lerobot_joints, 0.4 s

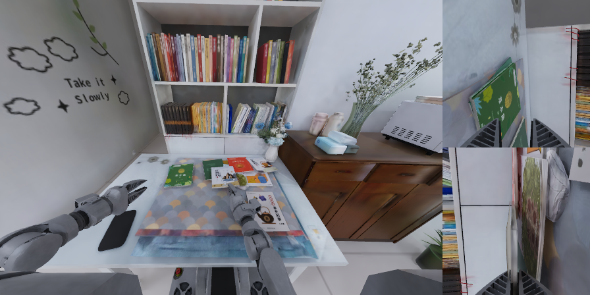R joints -95 3 -14 -104 81 -1 1, 411 -43 49, 96 24 -15, -15 -3 -99, 4. L joints 102 5 -45 -127 -129 41 41, 316 385 150, 91 -17 -37, 37 -7 93, 30. Base. Camera -120 24 609, 87 -2 -49, -1 -100 2
{"right_j1.pos": -95.4, "right_j2.pos": 3.4, "right_j3.pos": -13.6, "right_j4.pos": -104.0, "right_j5.pos": 81.1, "right_j6.pos": -1.3, "right_j7.pos": 1.3, "right_grip.pos": 4, "left_j1.pos": 102.0, "left_j2.pos": 4.9, "left_j3.pos": -44.9, "left_j4.pos": -127.2, "left_j5.pos": -129.0, "left_j6.pos": 40.8, "left_j7.pos": 41.3, "left_grip.pos": 25, "forward.pos": 0.0, "left.pos": 0.0, "turn_left.pos": 0.0}

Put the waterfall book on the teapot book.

{"right_j1.pos": -95.5, "right_j2.pos": 3.5, "right_j3.pos": -13.6, "right_j4.pos": -103.6, "right_j5.pos": 81.1, "right_j6.pos": -0.8, "right_j7.pos": 2.5, "right_grip.pos": 0, "left_j1.pos": 102.0, "left_j2.pos": 4.9, "left_j3.pos": -44.9, "left_j4.pos": -127.2, "left_j5.pos": -129.0, "left_j6.pos": 40.8, "left_j7.pos": 41.3, "left_grip.pos": 25, "forward.pos": -0.2, "left.pos": 0.1, "turn_left.pos": 0.0}
